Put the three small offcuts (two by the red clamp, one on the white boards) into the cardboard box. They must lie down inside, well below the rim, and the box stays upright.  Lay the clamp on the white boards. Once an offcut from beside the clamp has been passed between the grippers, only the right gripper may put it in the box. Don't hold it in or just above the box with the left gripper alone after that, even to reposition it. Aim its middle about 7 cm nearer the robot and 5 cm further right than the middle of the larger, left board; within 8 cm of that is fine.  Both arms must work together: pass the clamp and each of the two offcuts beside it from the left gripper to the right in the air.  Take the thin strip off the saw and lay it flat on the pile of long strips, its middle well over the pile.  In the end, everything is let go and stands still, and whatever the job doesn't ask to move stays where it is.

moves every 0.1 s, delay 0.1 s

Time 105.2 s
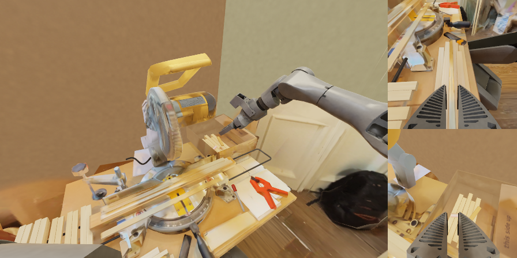C533 R535614415454580539562497579024e602554306 L437647273556578529546500411025e403531182 E500533

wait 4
L500491500
L500483500
L500469497499500499512
L498459495499499499512
L497457493499499499523
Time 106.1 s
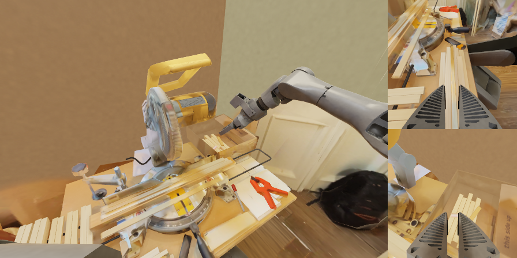C533 R535614415454580539562497579024e602554306 L436637274555578529545502411033e405525181 E500533

L496458491499499499518
L497469492498500499516
L499479494498500499509
L500490496499499499505e508499495
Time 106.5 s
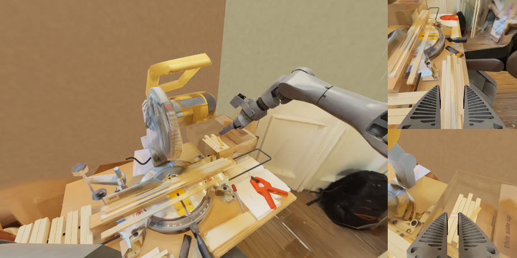C533 R535614415454580539562497579024e602554306 L434622272555578529545501411057e408515178 E500533

L501497497e507504495
hold
hold
hold
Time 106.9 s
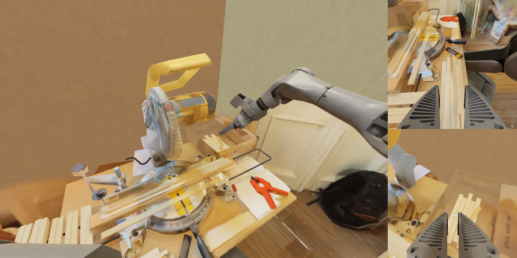C533 R535614415454580539562497579024e602554306 L434620272555578529546501411059e410514177 E500533

hold
hold
hold
hold
hold
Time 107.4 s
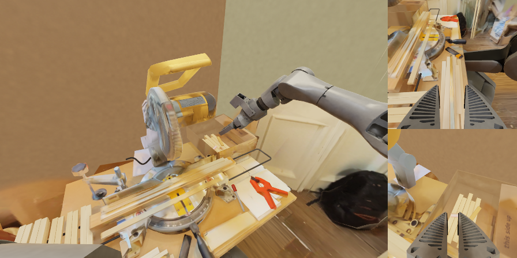C533 R535614415454580539562497579024e602554306 L433621272555578529546500411059e410515177 E500533

hold
hold
hold
hold
